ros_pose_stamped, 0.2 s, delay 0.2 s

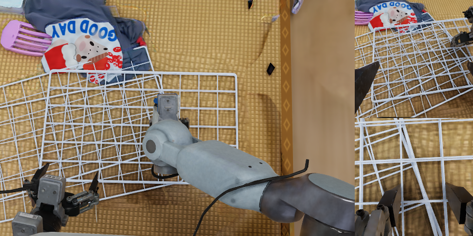R 479 33 12, 44 2 -90, 6 -100 0, 53. L 294 216 235, 80 -10 -59, -13 -99 0, 101. Camera 99 -9 1203, 31 2 -95, 6 -100 0
right_pose: {position: {x: 0.4793, y: 0.0327, z: 0.0121}, orientation: {x: -0.973, y: -0.027, z: -0.227, w: 0.006}}
right_gripper: {position: 0.0526}
left_pose: {position: {x: 0.2944, y: 0.2158, z: 0.2352}, orientation: {x: 0.889, y: -0.058, z: 0.454, w: 0.027}}
left_gripper: {position: 0.1014}

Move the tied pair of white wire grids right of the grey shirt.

right_pose: {position: {x: 0.4773, y: 0.0306, z: 0.0346}, orientation: {x: -0.973, y: -0.027, z: -0.227, w: 0.005}}
right_gripper: {position: 0.0114}
